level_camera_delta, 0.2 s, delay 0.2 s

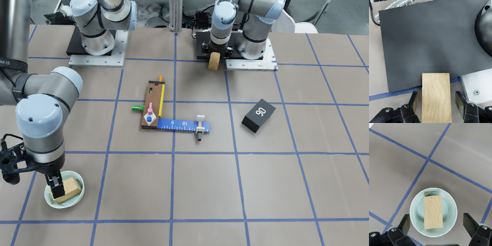R -349 672 191, -28 95 -16, -52 0 86, 87. L 178 752 802, 7 94 33, 98 0 -20, 64. Camera 803, 4 86 51, 100 -5 0

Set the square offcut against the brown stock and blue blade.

R500500500500500500501 L500501500500500500496
